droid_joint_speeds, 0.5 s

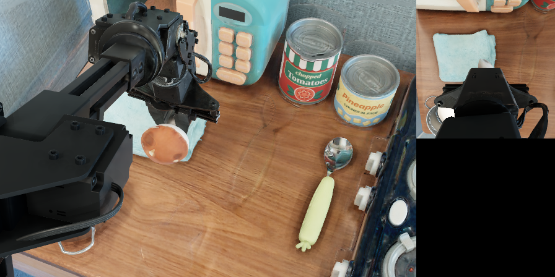R joints 12 21 9 1 50 6, 371 80 65, 15 3 -99, 8 -100 -2, 16. Camera 19 -124 614, 51 24 -82, 42 -91 0

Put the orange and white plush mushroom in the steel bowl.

[0.52, -0.38, 0.57, -0.15, -0.16, 0.62, 1.00]
